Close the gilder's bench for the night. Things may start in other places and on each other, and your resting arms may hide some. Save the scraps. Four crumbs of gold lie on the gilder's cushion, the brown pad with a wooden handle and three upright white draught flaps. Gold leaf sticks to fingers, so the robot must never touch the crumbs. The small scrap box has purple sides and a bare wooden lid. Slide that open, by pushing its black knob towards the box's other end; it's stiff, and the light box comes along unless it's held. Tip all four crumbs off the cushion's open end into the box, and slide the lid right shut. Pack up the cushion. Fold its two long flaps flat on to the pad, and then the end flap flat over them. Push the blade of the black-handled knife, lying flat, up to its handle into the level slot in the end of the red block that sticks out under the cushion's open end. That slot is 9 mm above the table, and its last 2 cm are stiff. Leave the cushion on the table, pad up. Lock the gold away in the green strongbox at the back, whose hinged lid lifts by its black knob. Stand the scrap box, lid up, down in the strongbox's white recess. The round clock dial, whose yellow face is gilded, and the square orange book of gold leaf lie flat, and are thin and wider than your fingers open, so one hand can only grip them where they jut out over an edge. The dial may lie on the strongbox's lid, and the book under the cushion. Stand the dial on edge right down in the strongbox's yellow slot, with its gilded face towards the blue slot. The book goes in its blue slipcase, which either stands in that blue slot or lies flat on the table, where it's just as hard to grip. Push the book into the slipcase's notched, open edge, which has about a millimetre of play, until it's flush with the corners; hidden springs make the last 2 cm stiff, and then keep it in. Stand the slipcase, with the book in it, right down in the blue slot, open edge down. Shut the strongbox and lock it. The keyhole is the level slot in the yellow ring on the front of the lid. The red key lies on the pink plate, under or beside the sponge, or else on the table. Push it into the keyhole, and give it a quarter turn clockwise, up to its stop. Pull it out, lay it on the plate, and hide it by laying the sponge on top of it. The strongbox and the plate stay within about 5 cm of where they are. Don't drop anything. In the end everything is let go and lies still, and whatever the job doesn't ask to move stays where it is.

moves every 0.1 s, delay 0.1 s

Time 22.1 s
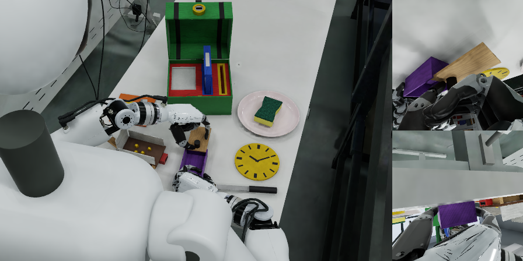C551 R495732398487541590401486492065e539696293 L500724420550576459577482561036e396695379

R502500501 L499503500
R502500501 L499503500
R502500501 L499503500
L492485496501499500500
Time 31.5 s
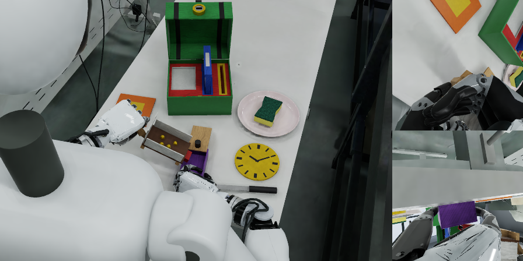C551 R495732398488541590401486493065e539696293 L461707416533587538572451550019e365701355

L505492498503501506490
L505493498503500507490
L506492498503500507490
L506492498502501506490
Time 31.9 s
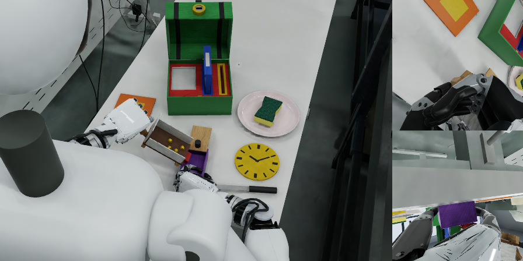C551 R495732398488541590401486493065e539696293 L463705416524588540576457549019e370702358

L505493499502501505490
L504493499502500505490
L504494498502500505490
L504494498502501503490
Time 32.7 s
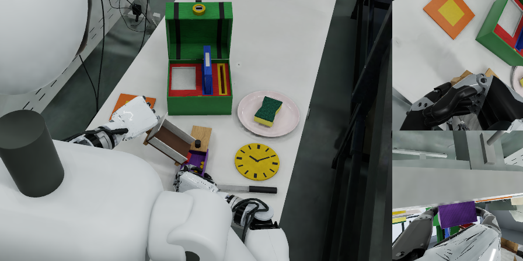C551 R495732398488541590401486493065e539696293 L465701415513589544581465546019e377702363

hold
hold
hold
hold
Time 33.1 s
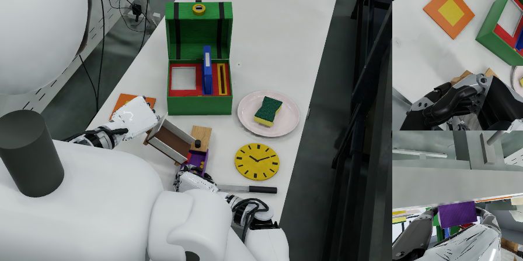C551 R495732398488541590401486493065e539696293 L465701415513589544581465546019e377702363

hold
hold
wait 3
L486504503498500493490
L472507506496500486490
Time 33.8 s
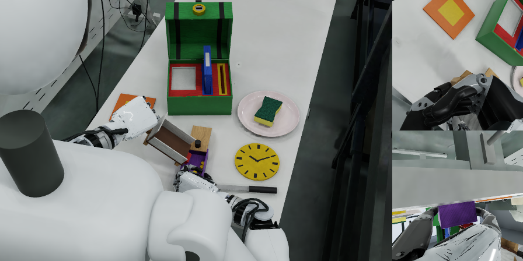C551 R495732398488541590401486493065e539696293 L465701415516589543581463546019e375702363

L474508506497498492490
L475512506496498492490
L473514507495500485490
L467524510495499486490
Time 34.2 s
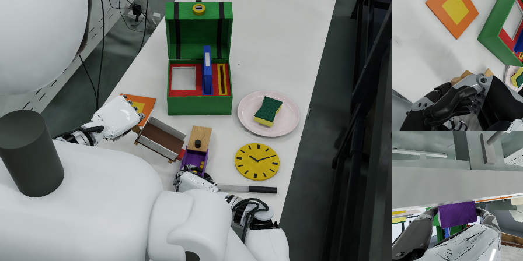C551 R495732398488541590401486493065e539696293 L456704417533586538573451548019e360698356

L470530509495499487490
L479523506496499492490
L480524506496499492490
L481525506496499488490
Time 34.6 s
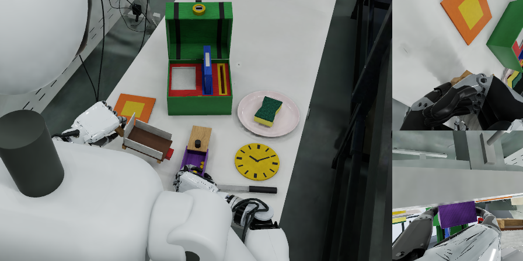C551 R495732398488541590401486493065e539696293 L447713420548581533563442551019e348692348

L481525505496499492490
L487521503497500494490
L489519504498499495490
L490519503498499496490
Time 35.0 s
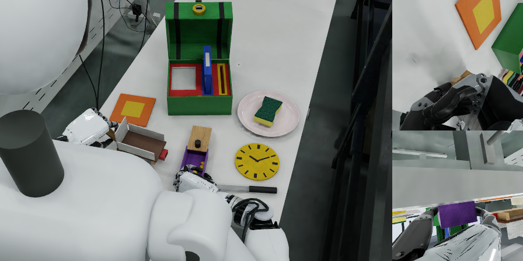C551 R495732398488541590401486493065e539696293 L441721422558576530555436554019e346691344

L495512502499500497490
L497510501
L499509501
L499509500
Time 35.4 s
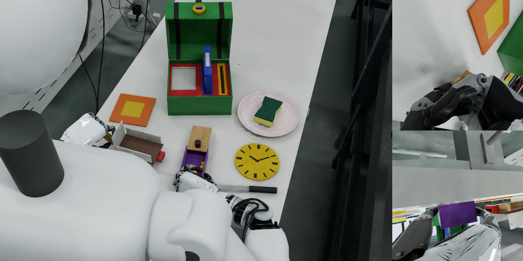C551 R495732398488541590401486493065e539696293 L439726422561574529553435554019e346692342

L500509499
L500507499
L500507499
L500507500
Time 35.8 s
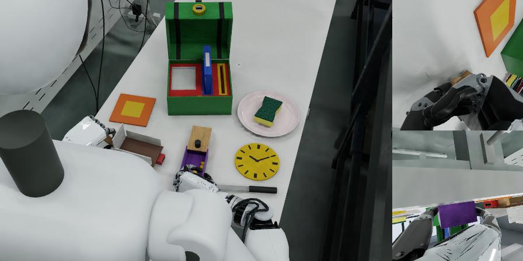C551 R495732398488541590401486493065e539696293 L439729422561574529553435555019e347692342

L500506499
L500503499
L500503499
L500503499
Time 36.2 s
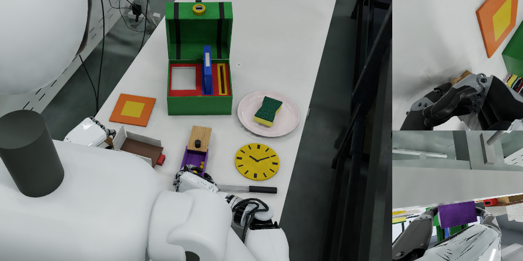C551 R495732398488541590401486493065e539696293 L439730423561574529553435554019e347693342

L500503499
L500503499
L500503499
L499503499
L499503499
L499503499499500501517
L499502499499500501517
L499502499499500500512
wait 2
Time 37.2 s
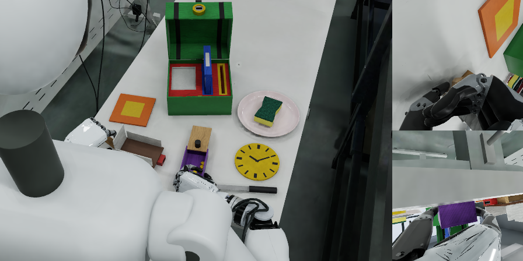C551 R495732398488541590401486493065e539696293 L440731422561574529553435555024e347693342

hold
hold
L493480497
L486459494
L491450497
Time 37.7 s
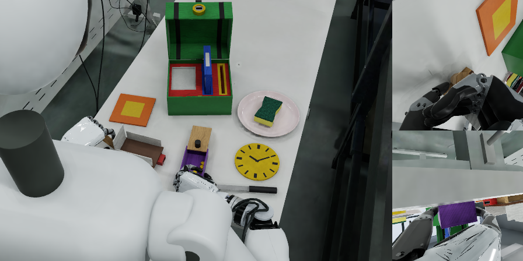C551 R495732398488541590401486493065e539696293 L438726421561574528553436555024e345691342

L500452499500500501500
L517465500496502501500
L529478502493504501500
L527486501494504500500
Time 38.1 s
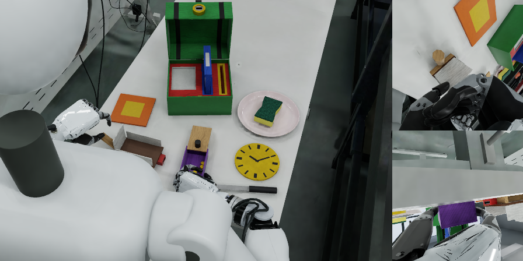C551 R495732398488541590401486493065e539696293 L440711420559577523555440558024e341686345

L529489501494504500500
L535494501491505501500
L539492501491505500500
L538494502491505500500
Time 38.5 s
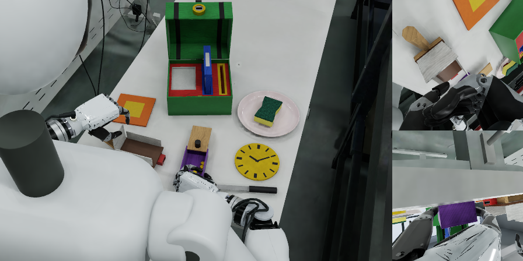C551 R495732398488541590401486493065e539696293 L452709420559580509560449562024e350691355

L538497501491505500500
L537498502492505501500
L537500501491505501500
L538502501491505501500
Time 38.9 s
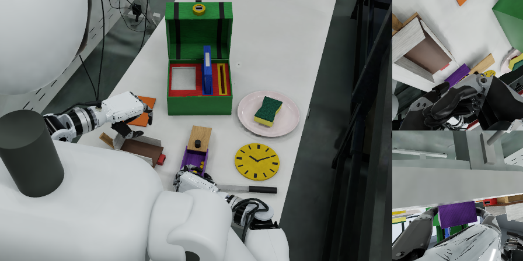C551 R495732398488541590401486493065e539696293 L467710420557582493565460564024e363695365

L536503501491505501500
L535505501491505501500
L536506501491505501500
L536507500491505501500
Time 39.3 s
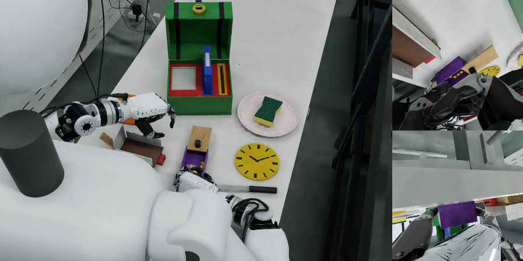C551 R495732398488541590401486493065e539696293 L481713420554581477570471565024e376696373

L534508500492504501500
L530509500493504501500
L525507499494504500500
L520505500495502500500
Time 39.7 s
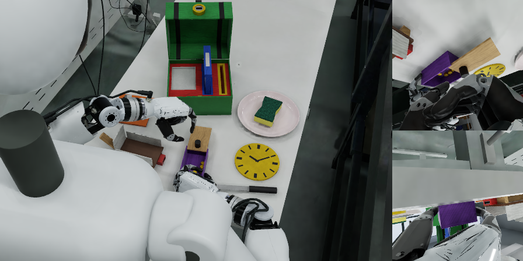C551 R495732398488541590401486493065e539696293 L493717420551578465575480563024e388695378

L512502500
L508503498
L507507498500501500500
L506508497
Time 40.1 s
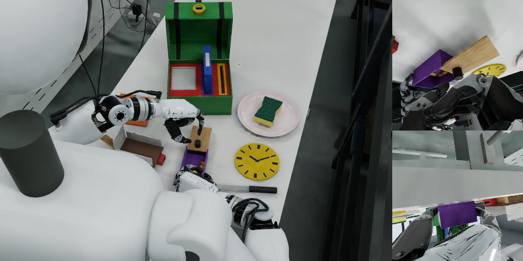C551 R495732398488541590401486493065e539696293 L497720420551577461575482563024e393695379

L504507498
L504506498
L504506498
L504506498
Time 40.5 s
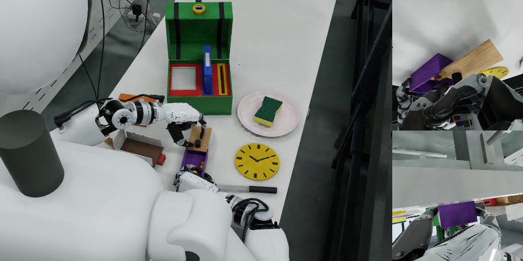C551 R495732398488541590401486493065e539696293 L498723419550577461576482563024e394695379

L503506498
L502503498
L502501499
hold
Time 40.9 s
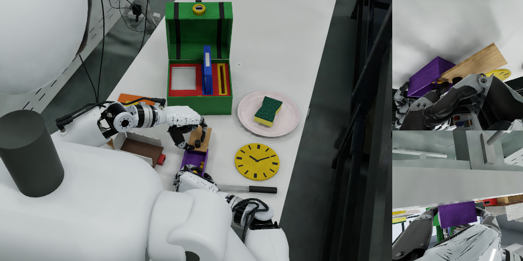C551 R495732398488541590401486493065e539696293 L499725419550577461576482563024e394696378

hold
hold
hold
hold
hold
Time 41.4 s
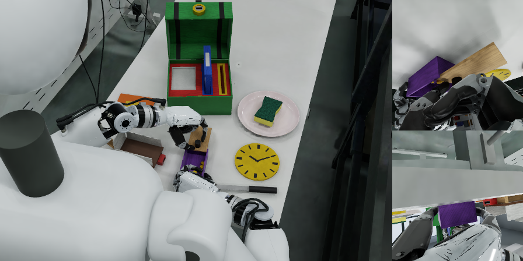C551 R495732398488541590401486493065e539696293 L499725419550577461576482563024e394696378

hold
L500499500500500500472
L500499500500500500472
L500500500500500500489
L500500500500500500490
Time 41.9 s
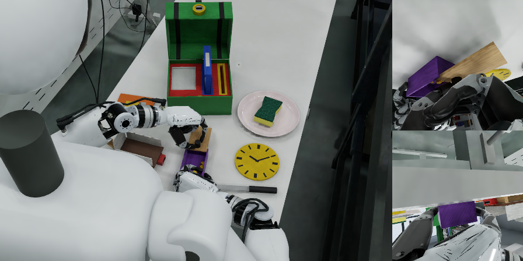C551 R495732398488541590401486493065e539696293 L499725419550577461576482563016e394696378

L500500500500500500490
L498499490
L496499480
L496500473
L496501473
L496501475
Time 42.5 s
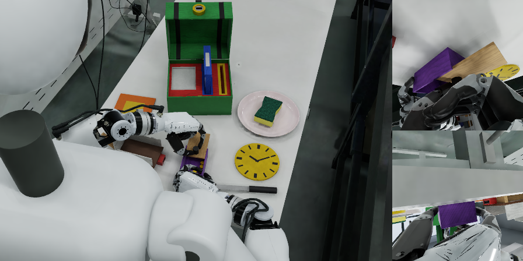C551 R495732398487541590401486492065e539696293 L498724412550577461576482563015e392698375

L496500479
L497500483
L498500490
L499500491
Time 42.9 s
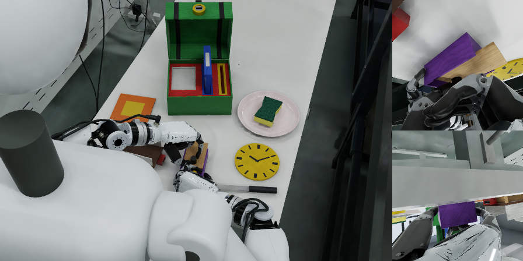C551 R495732398488541590401486493065e539696293 L497725405550577461576482563015e389700371

L499500491
L498500490
L498500491
L499500492
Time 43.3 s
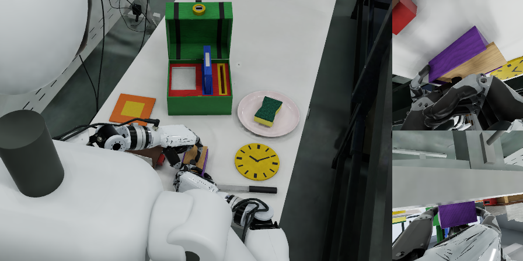C551 R495732398488541590401486493065e539696293 L496725402550577461576482563015e389701370

L499500492
L499500492
L499500494
L500500495
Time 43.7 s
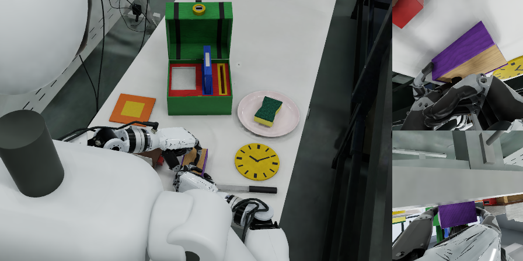C551 R495732398487541590401486492065e539696293 L496725400551577462575482563015e388702368

L500500496
L500500496
L500500496
L500500496
L500500496
L500500496
R501500501500500500522 L500500496
R501500501500500500522 L501500496
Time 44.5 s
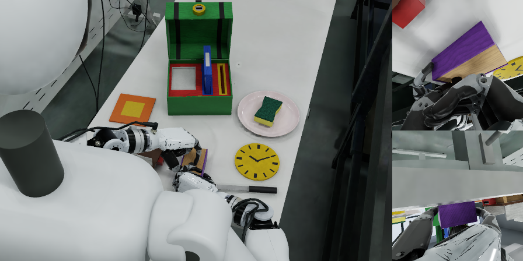C551 R495732398487541590401486492065e539696293 L496725400551577462575482563015e388702368

R501500501500500500516 L501500496
R501500501500500500505
hold
hold
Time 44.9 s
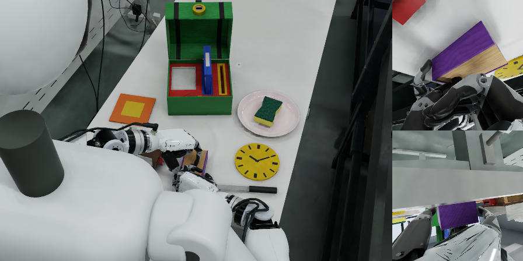C551 R495732398487541590401486492074e540695292 L496725399550577461576482563015e387702368

hold
R502492487
R503483475
R502482467
R501491476 L499492503
R499498486 L499484506
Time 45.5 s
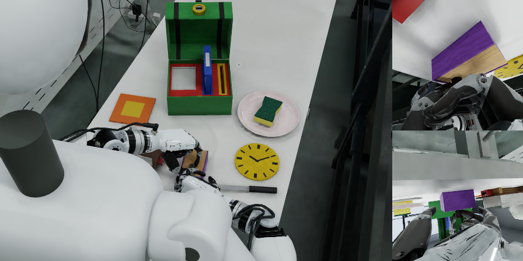C551 R497726391487541590401486493075e542691285 L496724398550577460576483563015e388701369

R499498495 L500473513
R499498498 L500467516
R499498499 L501465517
R499498499 L499470523501497499490
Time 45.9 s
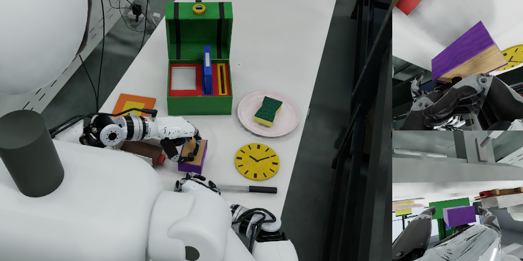C551 R497726388487542590401486492075e542690283 L495715402550577460576483563015e389699373

L496474529501495500490
L496480527501495500490
L496484529501495500490
L494488533500494500490
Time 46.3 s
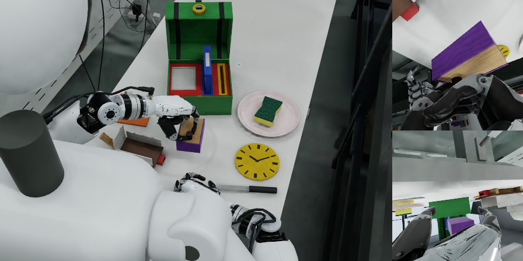C551 R497726388487542590401486492075e542689283 L494705412552577463573483567015e391695379

L494488536501493499490
L494489535501493500490
L494490536501493500490
L494489536501494500490
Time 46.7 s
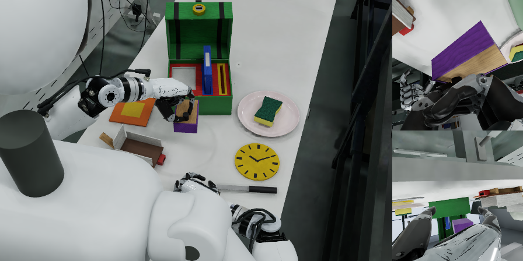C551 R497726388487541590401486492075e542689283 L491702426555578469566483573015e392691384

L496491536500496500490
L497493538500497499490
L498495528
L499497528
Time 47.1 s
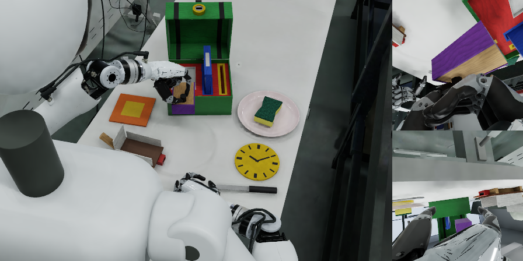C551 R497726388487541590401486492075e542689283 L490700438556577471563483576015e394687388

L500498533501499500490
L499497527
L500497526
L500498533
